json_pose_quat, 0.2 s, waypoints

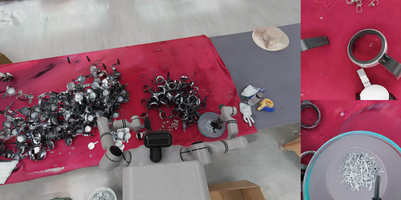R 250 -495 105, -1 -1 -100, -57 -82 1, 3. L 251 112 25, 0 0 -100, -99 -11 0, 55. Camera -170 31 1421, 47 -2 -88, -6 -100 -1
{"right": {"position": [0.250, -0.495, 0.105], "rotation": [0.005, 0.954, -0.299, -0.002], "gripper": 0.003}, "left": {"position": [0.251, 0.112, 0.025], "rotation": [0.003, 0.746, -0.666, 0.000], "gripper": 0.055}}

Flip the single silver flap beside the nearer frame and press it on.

{"right": {"position": [0.257, -0.495, 0.085], "rotation": [0.002, 0.954, -0.299, -0.001], "gripper": 0.000}, "left": {"position": [0.251, 0.118, 0.043], "rotation": [0.002, 0.747, -0.665, -0.002], "gripper": 0.040}}
